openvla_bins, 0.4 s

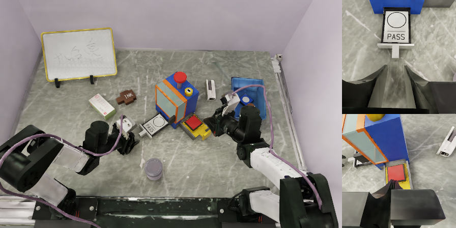R 133 18 954, -60 -48 64, 80 -35 49, 0. L -139 89 996, 68 -30 67, 65 66 -37, 32. Camera 938, 4 -52 -86

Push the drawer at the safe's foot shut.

128 128 128 128 128 128 0 144 120 145 129 127 126 89
